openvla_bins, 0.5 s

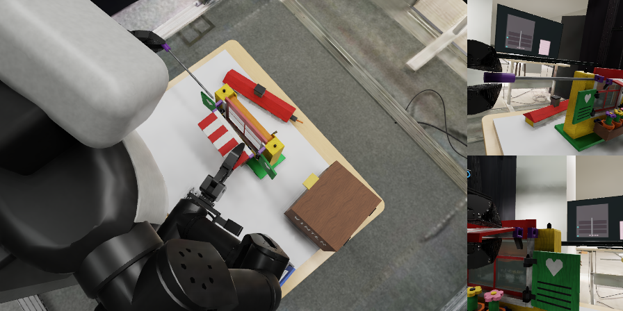R 22 -22 988, 56 -81 17, 3 23 97, 15. L -217 -334 1066, 98 5 19, -19 40 90, 15. Camera 1142, 0 -25 -97

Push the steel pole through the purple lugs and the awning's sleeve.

133 124 129 128 128 128 0 128 128 128 128 128 128 0
